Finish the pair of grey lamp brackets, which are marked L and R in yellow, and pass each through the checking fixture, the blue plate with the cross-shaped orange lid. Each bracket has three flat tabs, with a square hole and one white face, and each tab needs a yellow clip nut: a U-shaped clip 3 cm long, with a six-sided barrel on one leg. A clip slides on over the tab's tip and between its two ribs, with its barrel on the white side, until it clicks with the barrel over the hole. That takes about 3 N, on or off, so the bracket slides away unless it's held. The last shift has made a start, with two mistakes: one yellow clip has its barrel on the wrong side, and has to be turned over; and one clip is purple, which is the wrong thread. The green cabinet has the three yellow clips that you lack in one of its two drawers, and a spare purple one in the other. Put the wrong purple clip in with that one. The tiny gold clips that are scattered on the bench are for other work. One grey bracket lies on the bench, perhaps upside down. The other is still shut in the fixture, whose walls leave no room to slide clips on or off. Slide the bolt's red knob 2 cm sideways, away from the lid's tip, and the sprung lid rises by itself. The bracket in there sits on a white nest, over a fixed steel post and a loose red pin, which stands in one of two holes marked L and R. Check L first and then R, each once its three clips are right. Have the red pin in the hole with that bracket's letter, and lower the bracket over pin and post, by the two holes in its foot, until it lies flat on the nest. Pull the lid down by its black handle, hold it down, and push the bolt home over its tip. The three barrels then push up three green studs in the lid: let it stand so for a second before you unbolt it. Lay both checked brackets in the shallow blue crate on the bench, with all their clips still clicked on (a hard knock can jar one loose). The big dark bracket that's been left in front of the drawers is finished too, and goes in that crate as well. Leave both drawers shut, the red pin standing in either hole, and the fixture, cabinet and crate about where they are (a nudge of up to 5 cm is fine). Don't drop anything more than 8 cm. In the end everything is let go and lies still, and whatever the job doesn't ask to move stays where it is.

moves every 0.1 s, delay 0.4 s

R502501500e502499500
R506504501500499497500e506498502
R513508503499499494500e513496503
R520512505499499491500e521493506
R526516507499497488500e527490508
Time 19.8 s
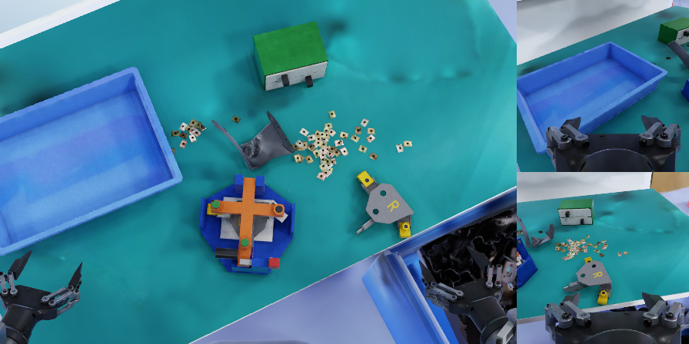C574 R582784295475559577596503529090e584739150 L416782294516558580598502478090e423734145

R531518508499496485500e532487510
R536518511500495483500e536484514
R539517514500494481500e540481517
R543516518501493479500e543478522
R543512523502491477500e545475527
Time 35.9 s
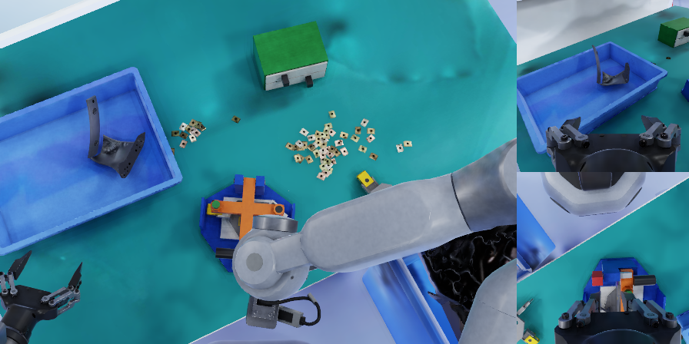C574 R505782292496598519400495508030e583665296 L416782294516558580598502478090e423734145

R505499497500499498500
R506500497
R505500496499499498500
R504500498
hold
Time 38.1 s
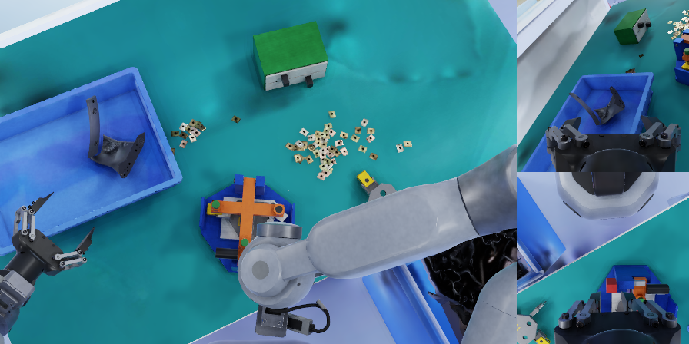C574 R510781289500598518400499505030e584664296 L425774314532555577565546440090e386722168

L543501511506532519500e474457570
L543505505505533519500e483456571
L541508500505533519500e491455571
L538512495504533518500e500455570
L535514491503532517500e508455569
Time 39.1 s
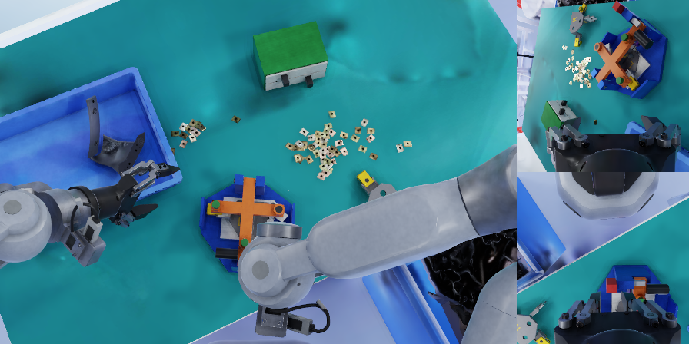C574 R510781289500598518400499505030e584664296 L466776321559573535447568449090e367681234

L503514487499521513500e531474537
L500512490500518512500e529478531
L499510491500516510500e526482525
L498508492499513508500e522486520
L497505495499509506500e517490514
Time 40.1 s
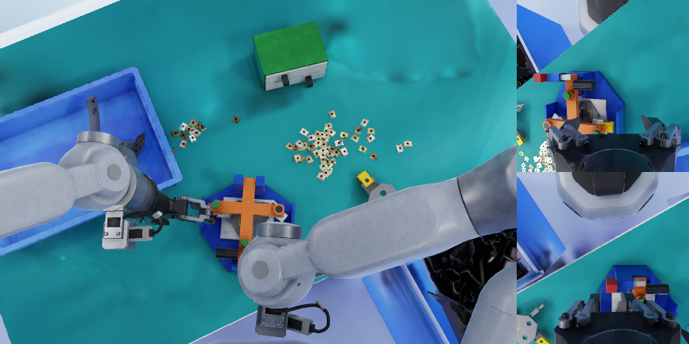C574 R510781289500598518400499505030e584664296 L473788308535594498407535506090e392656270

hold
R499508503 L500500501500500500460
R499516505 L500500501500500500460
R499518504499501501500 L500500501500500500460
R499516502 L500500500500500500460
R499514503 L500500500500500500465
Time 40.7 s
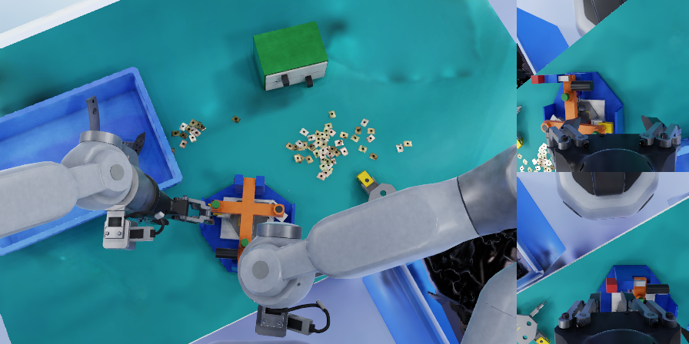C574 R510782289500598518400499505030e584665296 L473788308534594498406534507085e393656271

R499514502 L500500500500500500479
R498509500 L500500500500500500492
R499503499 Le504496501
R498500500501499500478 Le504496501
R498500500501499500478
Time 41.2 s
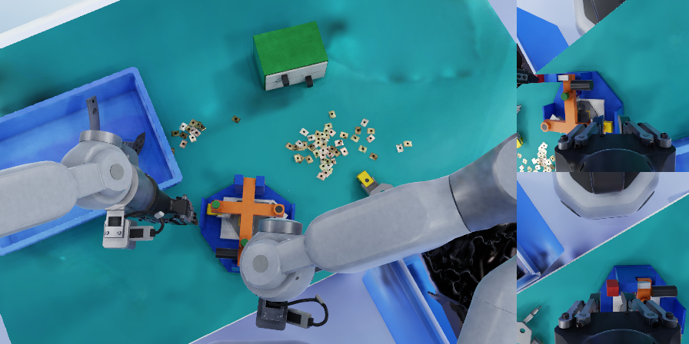C574 R510789291500599517400499507030e583669298 L473788309534594498406534507019e393655271

R499500499500499500485
R499500499500500500490
R499500499500500500490
R499500499500500500490
R504500499
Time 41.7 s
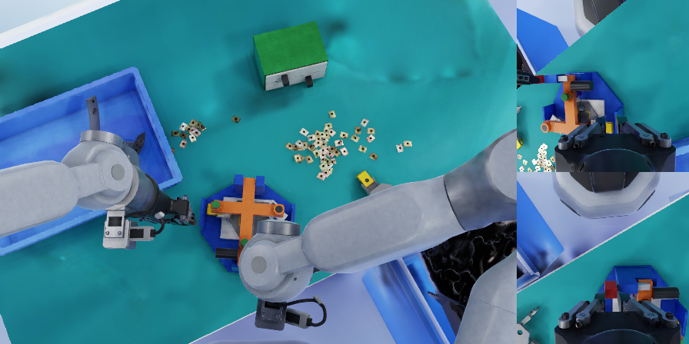C574 R510790291500598517400499506018e582670298 L473788309534594498406534507015e394655271

R508501499
R511501499
R511500499
R512500499
R512501499
R507501499
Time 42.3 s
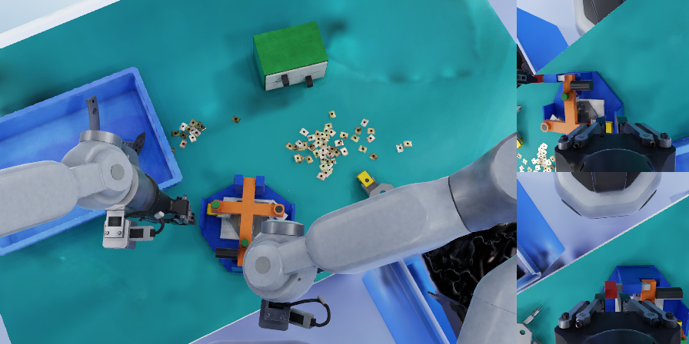C574 R511790291500598517400499506018e584669298 L473788309534594498406534507015e394655271

R505501498 Le503496501
R504501498 Le503496501
R504500499
R503501499500500499514
R502501498500500499512
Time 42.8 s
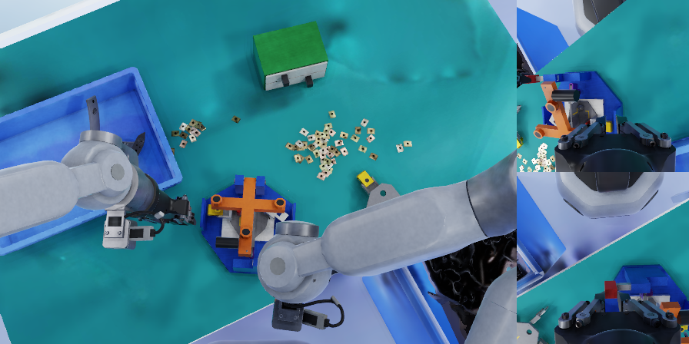C574 R515790291499598518400498506018e588669296 L473788309534594498406534507015e394654271

R501501498500500500510
R497500499
R497485497
R498470494
R497472496
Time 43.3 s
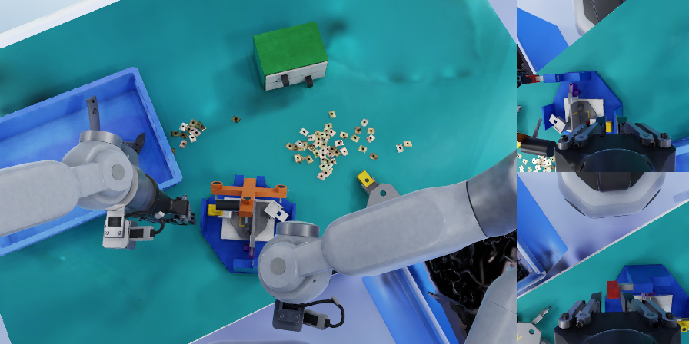C574 R516791291500598518400499506028e588668295 L473788309534594498406534507015e395654271

R498484508501507502500 Le505495501
R501490518502515504500 Le505495502
R501491525504519505500
R501493524503519505500
R500494524503518506500
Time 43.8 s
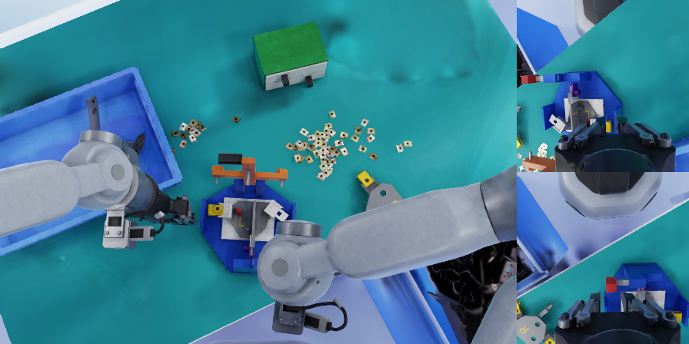C574 R516782290500598517400499508029e591664293 L473788309534594498406534507015e395654271

R501496524503518506500
R501497523502518506500
R501497523502518507500
R501498524503519507500e509503496
R501499523503519507500e504497496
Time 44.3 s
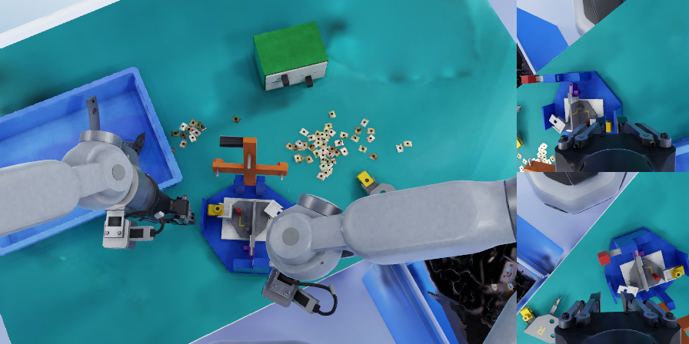C574 R518779301499597523409490540029e598666290 L473788309534594498406534507015e396652272

R503499525503518506500 Le505495501
R504499526503517505500e473448491 Le505495502
R508499529503518504500
R508500527503518505500
R506501526503518506500e487482496
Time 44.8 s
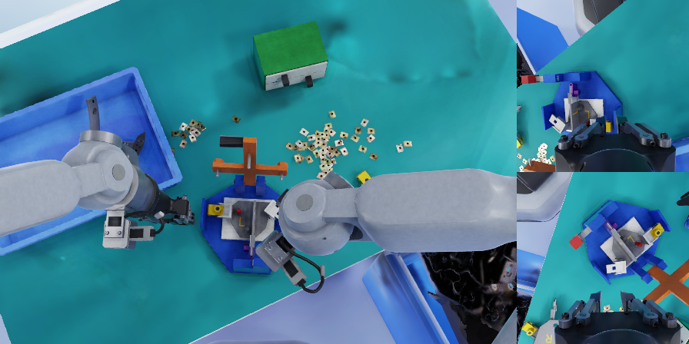C574 R518778312495596527430478568029e601665287 L473788309534594498406534507015e396652272

R505501525503517506500
R505502526503517507500
R504504525502518507500e496499501
R505505524501518507500e497501503
R504504525502517507500
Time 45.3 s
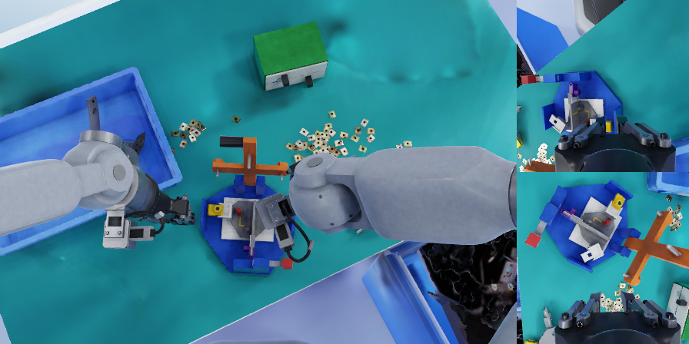C574 R521778324494594532458468585029e592650285 L473788309534594498406534507015e397651272

R504506524502517508500 Le505496501
R503506523501517508500e501508504 Le505495501
R502506524501517508500e496504504
R504506526502517508500
R504509524502517509500
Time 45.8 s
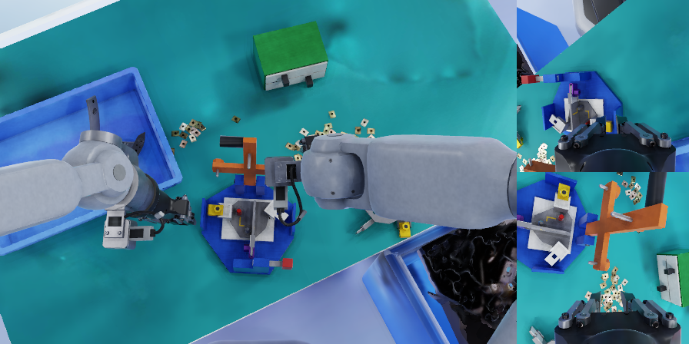C574 R523780337493592538493462592029e592652286 L473788309534594498406534507015e397651272

R503509523501517509500e495505505
R502508523501517509500e488499506
R505507526502516508500
R505510525501517509500
R504511523500517509500e494509507
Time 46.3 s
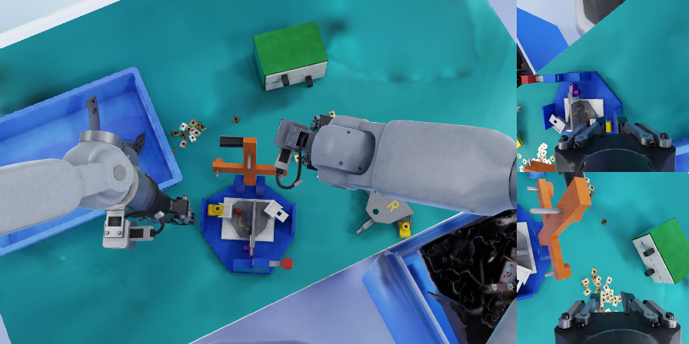C574 R525784349490590542532463587029e595658288 L473788309534594498406534507015e398650272

R502510524501516510500e492507507
R505511525501516509500
R506513521500515508500 L514502503500500505500e526491517
R503511520501513508500 L528505506500500510500e549487531
R501508516501510507500 L531505506500502510500
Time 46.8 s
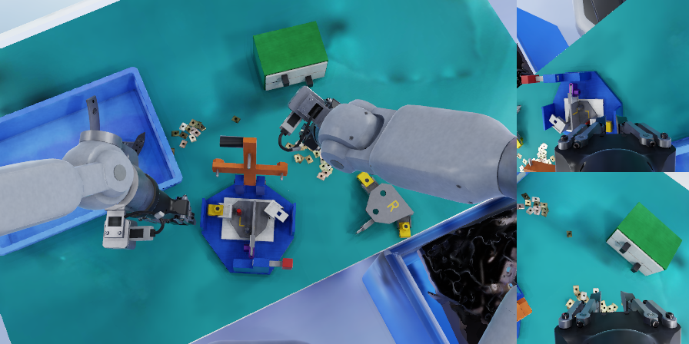C574 R526788362488587547562469572029e593662291 L473788309534594498406534507015e401649274

R502509515500511507500 L530506506500501510500
R501509517500512508500 L532506508501501512500
R502509515500510506500 L532505506501502510500
R503509514500510506500 L530505507500501508500e531513519
R501508514500509506500 L526505507500500508500e522519518
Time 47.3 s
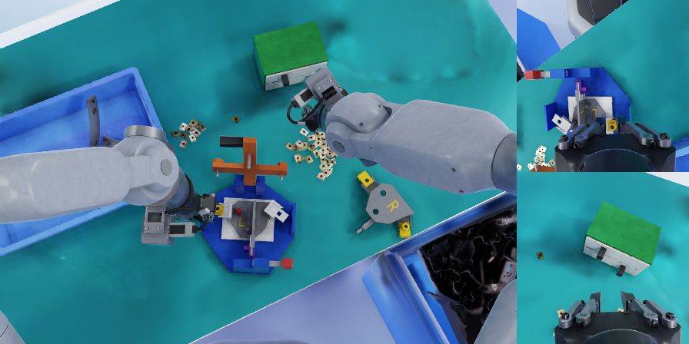C574 R529793370488586550580478556029e594669293 L482790311522598498403522506015e415646282

R501509512500508505500 L528504506501501506500
R501507510500507505500 L523503504500501506500
R500504505500504503500 L513502503500500504500e501519510
R501504506500504503500 L507501502e483522508
R499506507500505504500 L504501498
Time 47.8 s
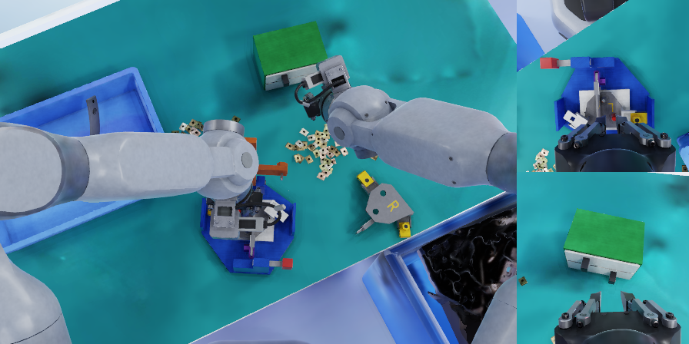C574 R530797377487584553590488541029e595676295 L495792314504600500400504506015e434649291

R501507507500505503500 L504500499
R500505506500504502500 Le486513503
R499504506500503502500 Le483517503
R498504504500503502500 L503501498
R498504504500503503500 L502500499
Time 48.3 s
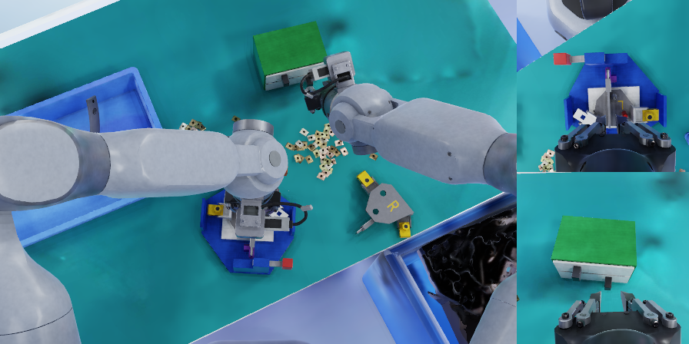C574 R531801381487583554595495532029e595681295 L500793314500600500400500506015e436656295

R498504504500502503500
R499503503 Le488512502
Le489512502
L503501498
L502500499
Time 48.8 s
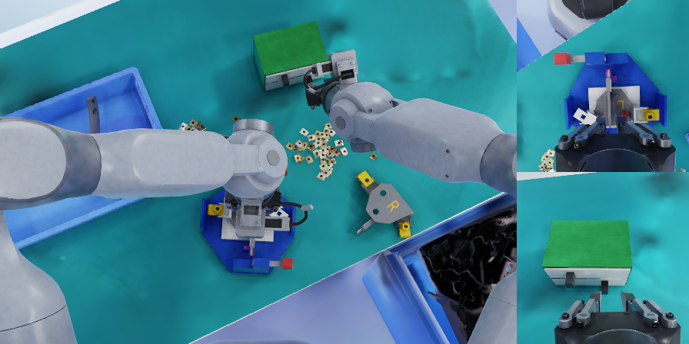C574 R531802383486582555596498527029e595683296 L500793315500600500400500506015e432660296

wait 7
R496507501500501500500 L500510500
R492514502 L501521501
R492515503 L500525500
R495512506 L498522500499499500500e497524506
R497510508 L498518501e493525505
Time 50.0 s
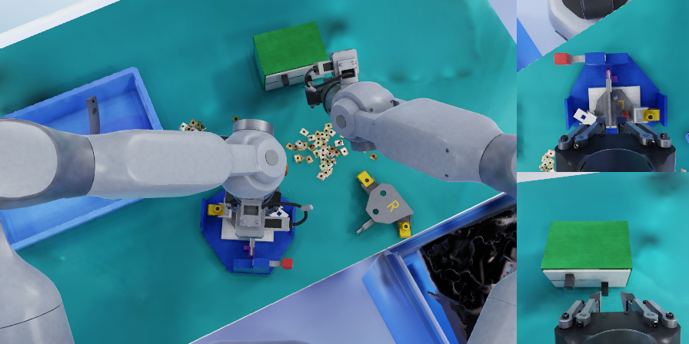C574 R531803384486582555597499526029e594685296 L500793315500600500400500507015e430663297

R497510507 L500517500
R499506505 L502516500
R499502502 L501516500
R499500501501500499470 L499510500e498513502
R498499500501500499470 L498504501e496509501
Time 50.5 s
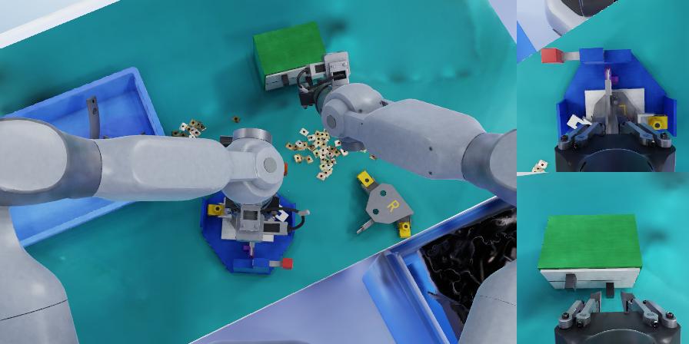C574 R529810386486582555597499525029e591689298 L500804315500600500400500506015e429672299

R499500499500499499481
R500500500500499500488
R500500500500500500488
R500500500500500500488
L500500500500500500486
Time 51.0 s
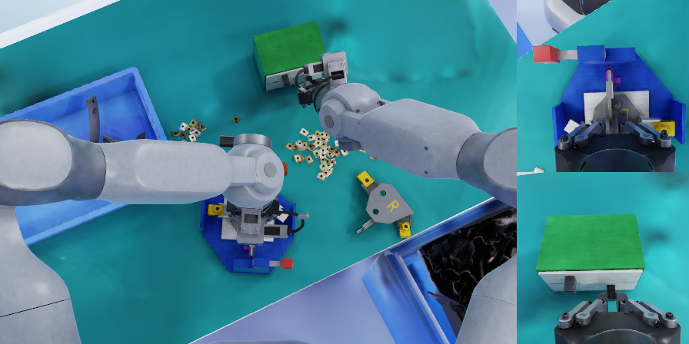C574 R528811387487582556597499525012e589690299 L500808314500600500400500506015e429677300

L500500500500500500486
L500500500500500500493
hold
hold
hold
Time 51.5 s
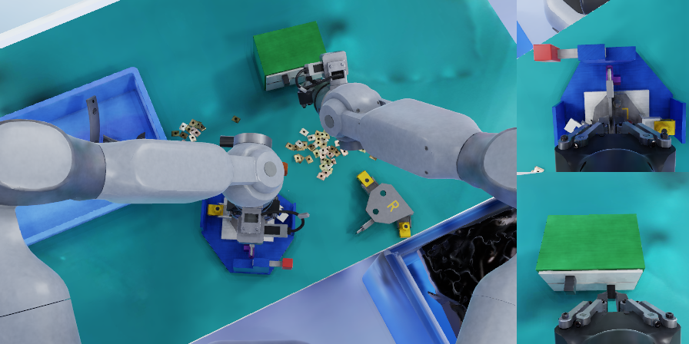C574 R528811387486582555597499525012e590690299 L500808315500600500400500506004e429677300

R502500493
R504500487
R506500477 L500492500
R508500472 L500485500e491499497
R508500470 L500476500e489495495
R508500470 L500472500
R506500477 L502466500
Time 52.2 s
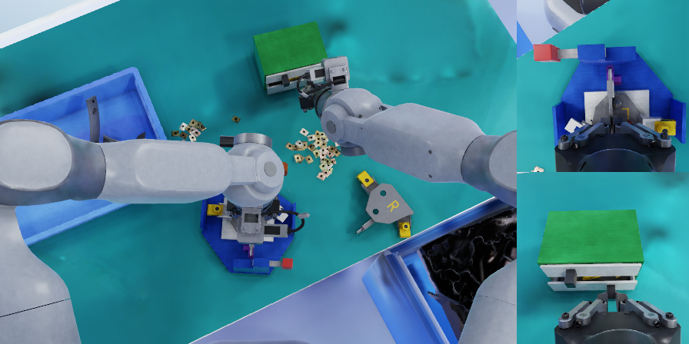C574 R529811384486582556597499525012e592689298 L500808315500600500400500506004e429677300

R504500484 L502462501
R503500489 L502467501
R501500494 L502482501
R500500498 L501495500
R500500499500500499514
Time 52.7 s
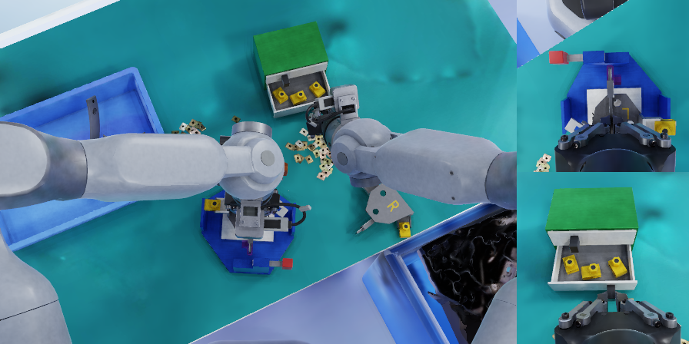C574 R532810371487582556597499525012e598687294 L500793314500600499400500505004e424672298

R500500499500500499514
R500500499500500500512e503503499
Re503503498
hold
hold
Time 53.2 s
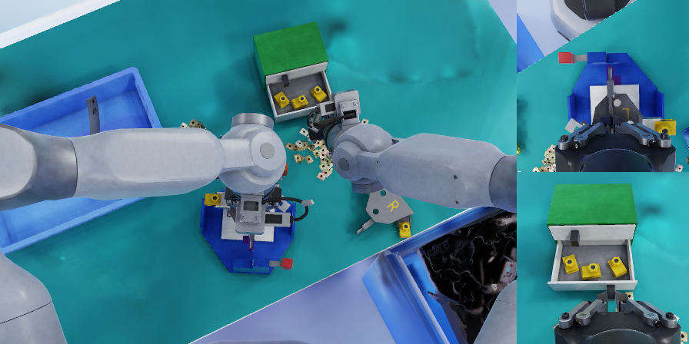C574 R533811370487582556597499525017e599687294 L500789315500600500400500506004e423668296

hold
R501490494
R502479488499500499500
R494477496494499498500
R487482506491499498500 Le497506501
R485483515493500499500 Le496507501
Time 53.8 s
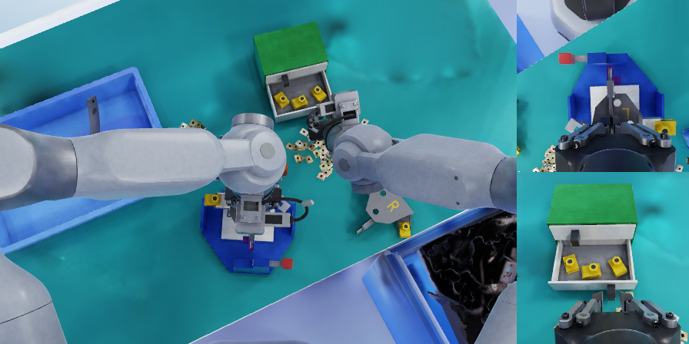C574 R533810369487582555597499525025e600686293 L500789315500600500400500506004e423668296

R492490510
R493493508498500499500
R493495505496500498500
R492492508497500499500
R495492508498500499500
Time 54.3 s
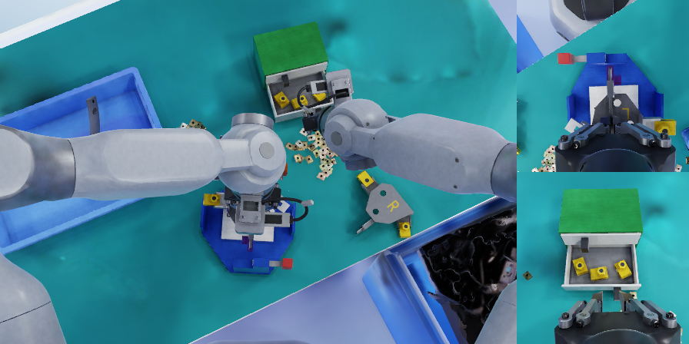C574 R530802368489588546597499525025e598680294 L500789315500600500400500506004e422669296

R496494506497500499500
R494494506
R495494506498500500500
R495496504497500500500
R495495505 Le497506501
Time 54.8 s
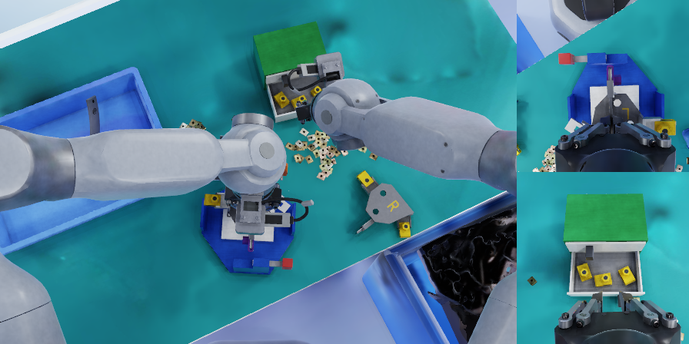C574 R527800370491591540597498526025e594679296 L500789315500600500400500506004e422670296

R497496504 Le497506501
R498498501
R498499501
R498499501
R498499501
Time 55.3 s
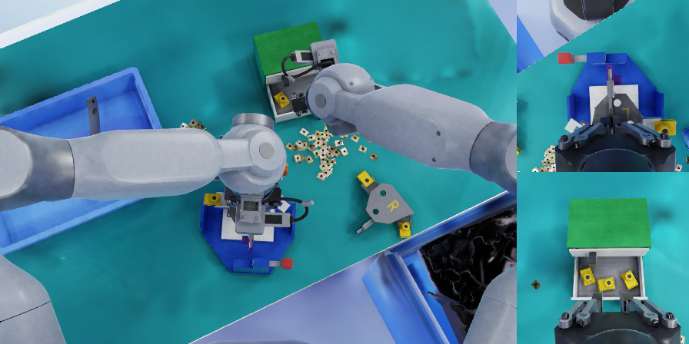C574 R526799372492593536597499526025e591678297 L500789315500600500400500506004e422671296

R498499501
R498499501
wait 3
R492496506
R487493511502500500500
R485493513
R494497507
R495498505501501500500
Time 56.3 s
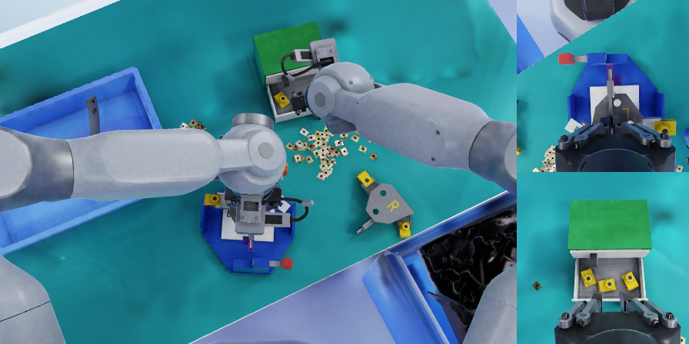C574 R525798373491593536597499526025e590678297 L500789315500600500400500506004e421671296

R495498505
R493498505501500500500
R496498505
R497499504
R497499504501500500500
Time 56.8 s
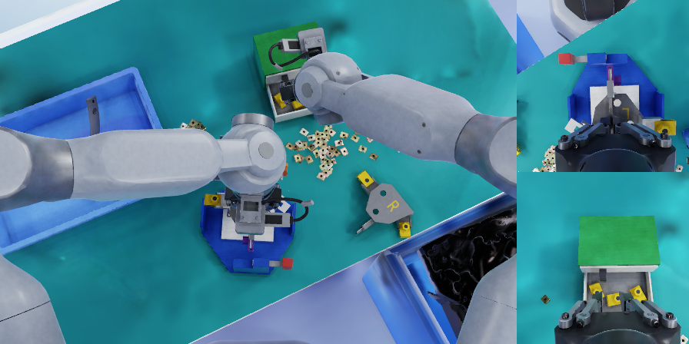C574 R520795377491592539597499525025e586678299 L500789315500600500400500506004e421671296

R497499503
R497500503
R497500502
hold
hold
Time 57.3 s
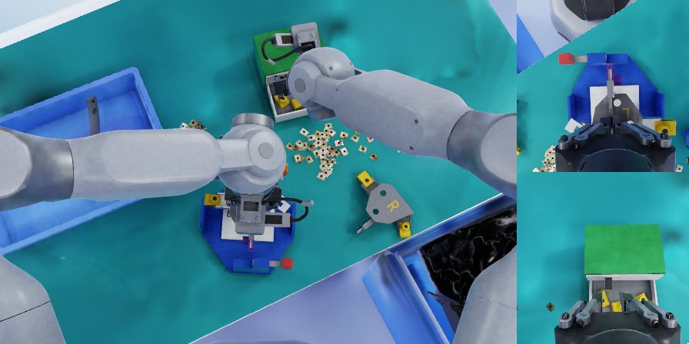C574 R517794380491591540597499525025e584678300 L500789315500600500400500506004e421671296

hold
hold
hold
hold
R499509504
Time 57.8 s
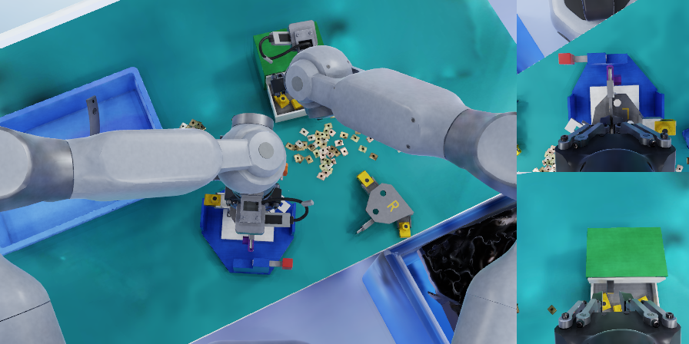C574 R516794380491591540597499526025e583679300 L500789315500600500400500506004e421671296

R498519508501500500500
R498522509
R500519508
R501510506
R501504502
R501500501500500499475
R500500501500500500475
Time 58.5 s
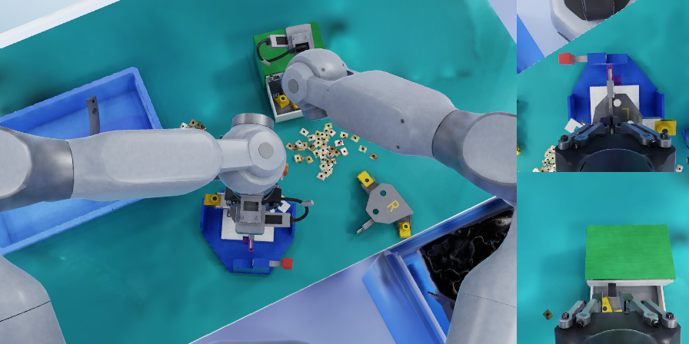C574 R515800383491591541597499526025e580683302 L500789315500600500400500506004e421671296

R501500500500500500485
R501500500500500500488
R500500500500500500488
R501500500500500500488
R503500494
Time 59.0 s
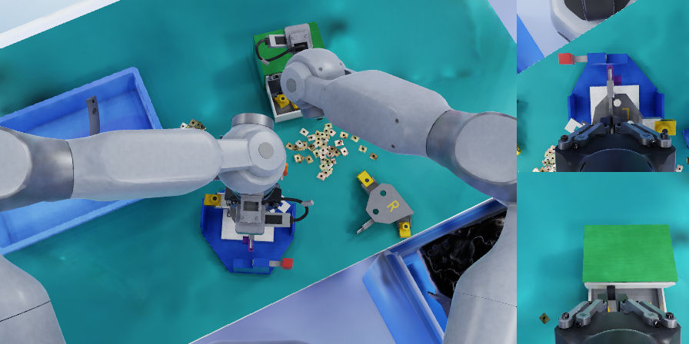C574 R515802384491591541597498525012e580684302 L500789315500600500400500506004e421671296

R504500487
R507500478
R508500472
R509501470
R509501470
R508500475
R506500481
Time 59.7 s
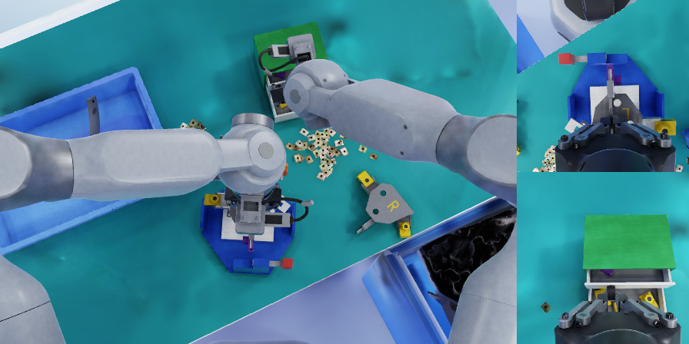C574 R517802376491591541597498525012e584683300 L500789315500600500400500506004e421671296

R503500490
R502501496e505503498
R501500499500500500514e504503499
R501500499500500500514
R501500499500500500512
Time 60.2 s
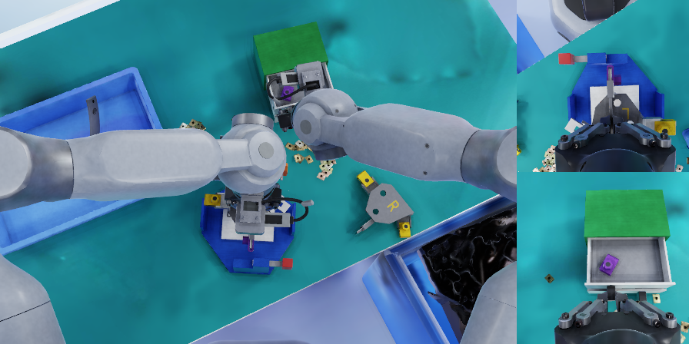C574 R520802367491591541597498525012e590680298 L500789315500600500400500506004e421671296

hold
hold
hold
hold
R503487498
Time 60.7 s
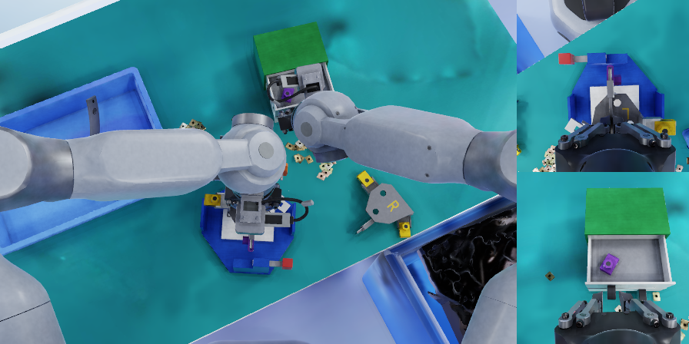C574 R520802366491591541597498525024e591680297 L500789315500600500400500506004e421671296

R506473495499500499500
R510466513494500498500
R513467531490499498500
R510478531496501499500
R504490516
R498501499
R499501499
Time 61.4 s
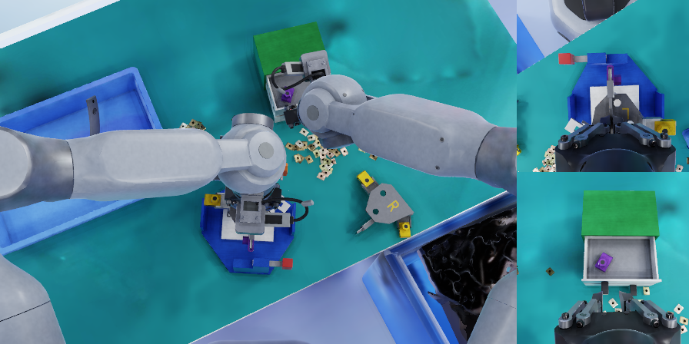C574 R523793366493594533596498527024e592676296 L500789315500600500400500506004e421671296

hold
hold
hold
hold
L495500499498492499497
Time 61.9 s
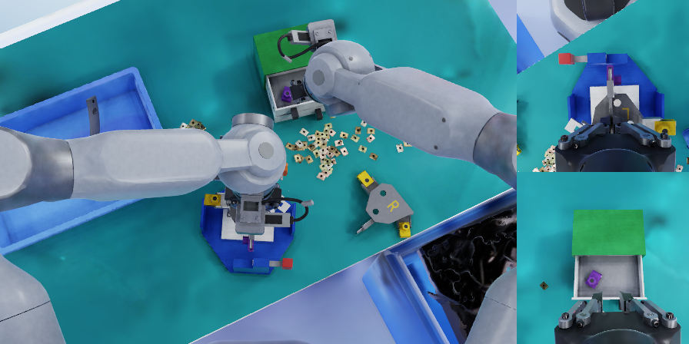C574 R525789372493595532597498525024e590674296 L500789315500600500400500506004e421671296

L490500497496485498497
L487501497494482498497
L488502496494482497497
L488501498494482497497
Re496494500 L488501497494483498497
Re495493500 L488501497494483499497
R500498501 L488501497494482499497
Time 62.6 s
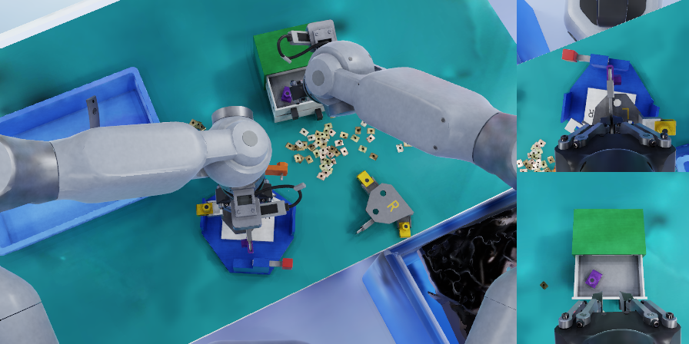C574 R525789372494595532597498526024e590674296 L496789313503600494401503485004e416673295

R495484503503498500500 L489501498494485499497
R489471506507497500500 L491501498495488499497
R486462508509496500500 L492501499496488499497
R491476504505497500500 L495501499497493500497
R491477503505497500500 L495501499497493500497
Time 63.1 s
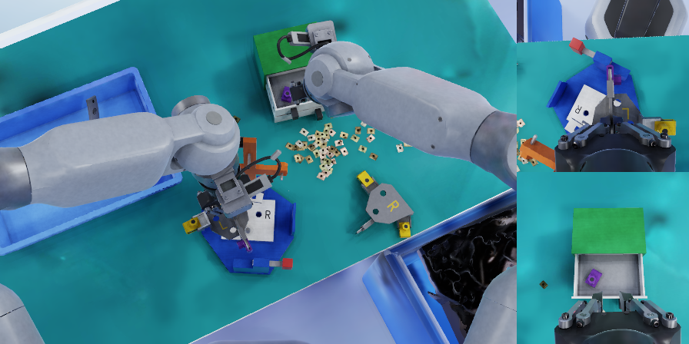C574 R525788372494594532596498526024e589671296 L490789311510598484412501453004e408676291

R489471504508496500500 L494501498496490500497
R485462505509494500500 L491501498495488500497
R484463502509493499500e498477491 L491501498494488500497
R483464501510492498500e495475491 L491501498494488500497
R483468499509491498500 L491501498495489501497
